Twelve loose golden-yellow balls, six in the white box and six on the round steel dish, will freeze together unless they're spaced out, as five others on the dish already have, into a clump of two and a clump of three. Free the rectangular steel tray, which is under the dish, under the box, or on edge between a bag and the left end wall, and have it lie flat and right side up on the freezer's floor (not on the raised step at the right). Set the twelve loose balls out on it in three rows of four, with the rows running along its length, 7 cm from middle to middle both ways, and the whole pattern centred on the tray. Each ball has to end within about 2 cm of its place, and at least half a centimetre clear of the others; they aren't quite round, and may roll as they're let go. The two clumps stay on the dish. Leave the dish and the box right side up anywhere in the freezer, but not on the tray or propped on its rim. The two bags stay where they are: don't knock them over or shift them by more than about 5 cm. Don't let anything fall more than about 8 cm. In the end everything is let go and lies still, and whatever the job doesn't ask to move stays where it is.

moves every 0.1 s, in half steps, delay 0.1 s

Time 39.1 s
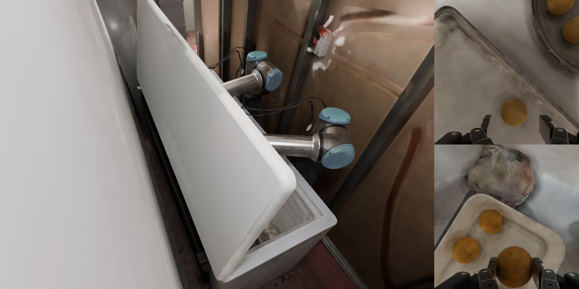C548 R484840511501598519579511440047 L503846428500600500462501407063

hold
hold
hold
L500504481500492500500
L504506431500470500500
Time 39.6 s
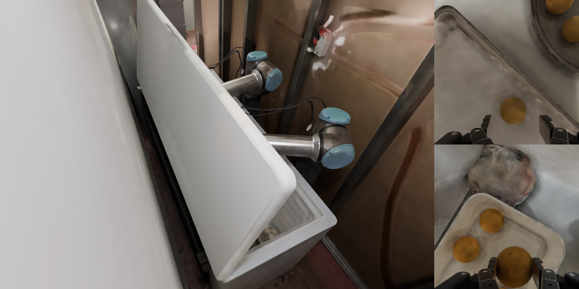C548 R484840511501598519579511440047 L502846427500600500462500408063

L510510357500438500500
L529514279498404499500
L556518215498376499500
L555516262498396499500
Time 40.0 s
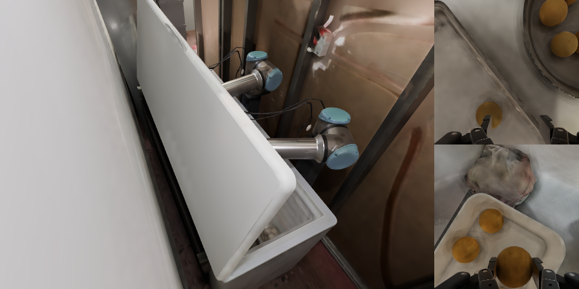C548 R484840511501598519579511440047 L503846413500600500483500401063

L580516245500386500500
L599516248501386498500
L587514304501410498500
L593514317501414498500
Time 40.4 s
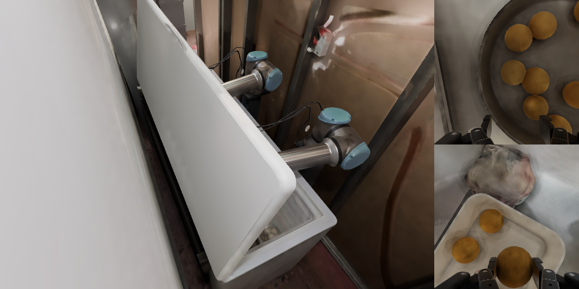C548 R484840511501598519579511440047 L510848382499600500530500405063

L579512361501434498500
L561510404501452498500
L542508441501470498500
L527506470501484498500
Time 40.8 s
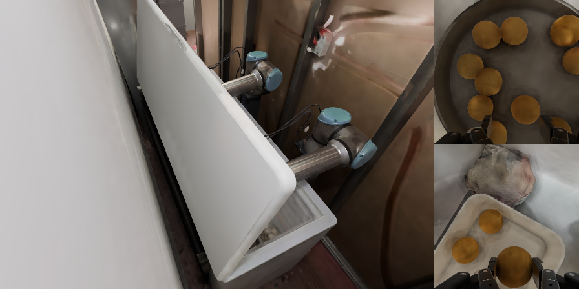C548 R484840511501598519579511440047 L519849363500600500557500418063

L516504486500492500500
L509504496
L507504500
L506504502
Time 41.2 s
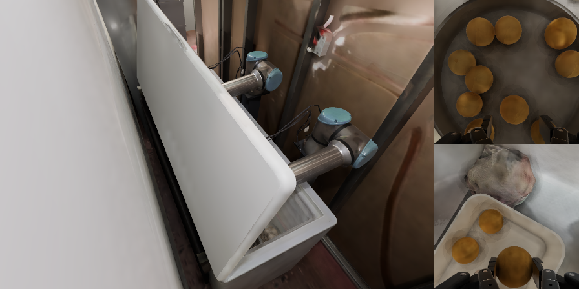C548 R484840511501598519579511440047 L521849360500600500561500421063

L505504503
L503502502
hold
hold
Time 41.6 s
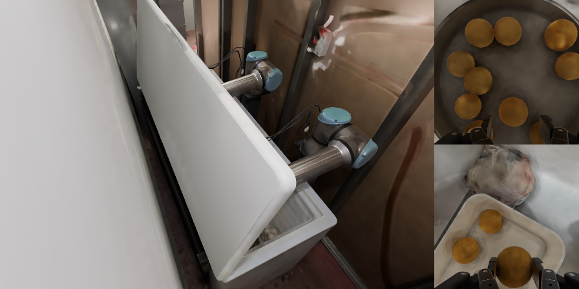C548 R484840511501598519579511440047 L522849360500600500561500421063

R501504479500494500490
R514514426498476499490
R537526353498452499490
R571534282497430498490
R567530310498440499490
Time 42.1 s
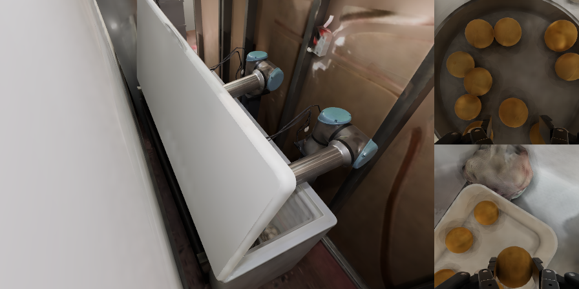C548 R486841504499598519584511447047 L522849360500600500561500421063

R598532287498432496490
R615528294499434497490
R612524320499440497490
R588518369499456497490
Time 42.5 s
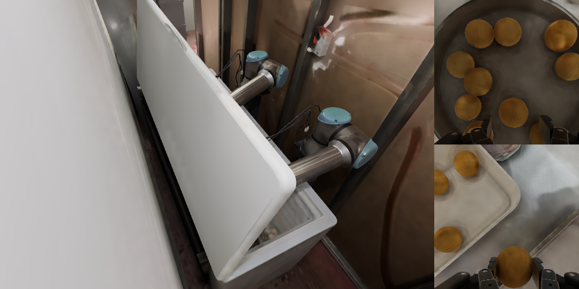C548 R495845478495598517596510473047 L522849361500600500561500421063

R561512420498472499490
R536506459500486500490
R519504481500494500490
R512504493
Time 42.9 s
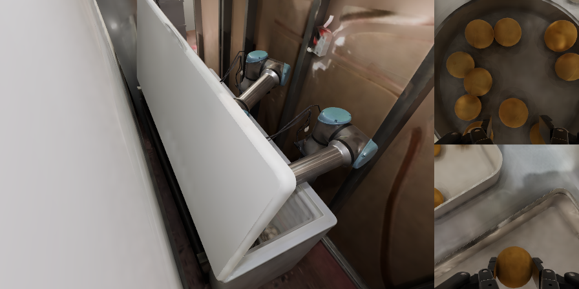C548 R504846466493598516599509487047 L522849361500600500561500421063

R506504499
R504502500
hold
hold
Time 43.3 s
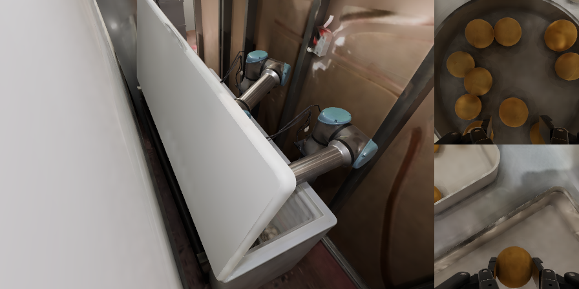C548 R505847465493598516599509488047 L522849360500600500561500421063

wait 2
R498510503 L500512500
R497520505 L500524500
R496530507 L500536500
R496538507 L506546502
R496540507 L508550503
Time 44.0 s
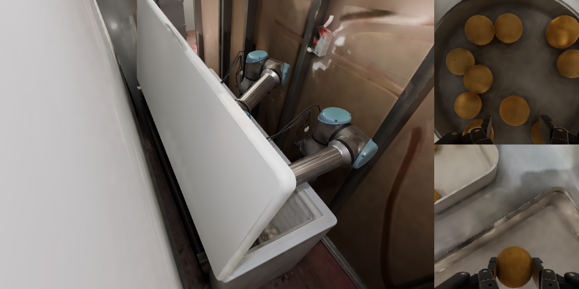C548 R505849465493598516599509487047 L521851360499600500561500421063

R496542507 L508552503
R496542507 L508550503
R496542507 L508550503
R495540504 L508544503
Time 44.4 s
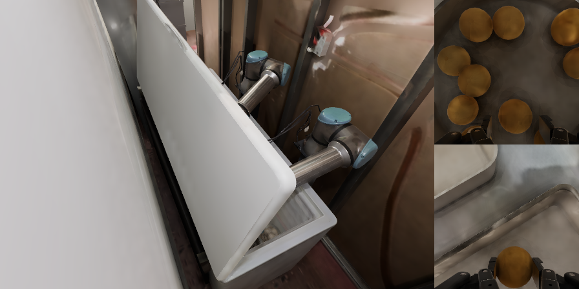C548 R505854466493598516599509487047 L521856360499600500561500421063

R495540504 L506540502
R495534504 L506530502
R497532505 L506520502
R498522503500498500517 L508512503501500498460
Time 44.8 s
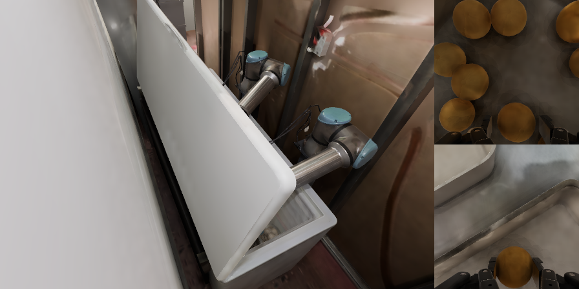C548 R504859467493598516599509487047 L521861360499600500561500421063

R497514501500498500517 L508506503501500498460
R497508501500498500517 L507502504501500498460
R498504499500500500517 L507500504
R498502499500500500517 L505500503501500498460
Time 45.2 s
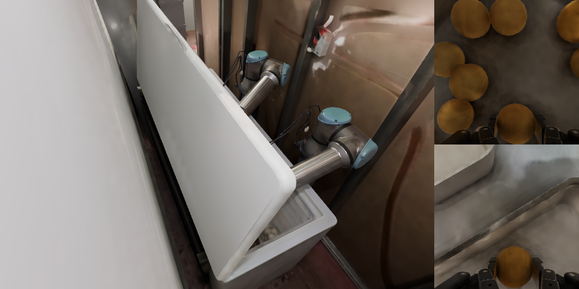C548 R504861468493598516599509488054 L521861360500600500561500421048

L505498503501500498460
R499482497 L503480502500500500460
R502464494 L502460501500500500460
R502438489 L502434501
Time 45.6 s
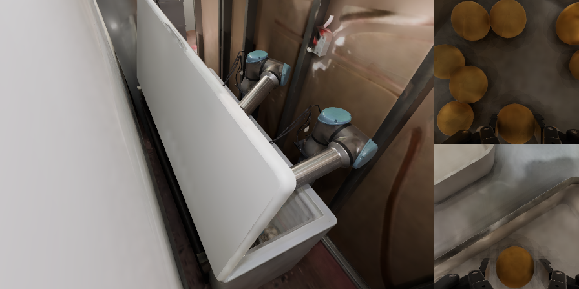C548 R504861468493598517599509488064 L522861360500600500561500421047

R502414482 L500412500
R503414481 L500412500
R504420483 L500420500
R501442487 L502442501
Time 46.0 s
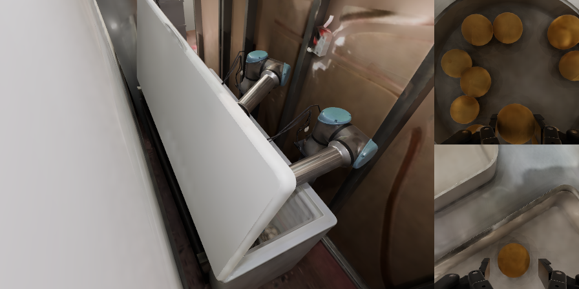C548 R505853467493598517599509488064 L522852360500600500561500421047

R502462489 L502464501
R500478493 L502480501
R499486494 L502490501
R499492494 L500496500
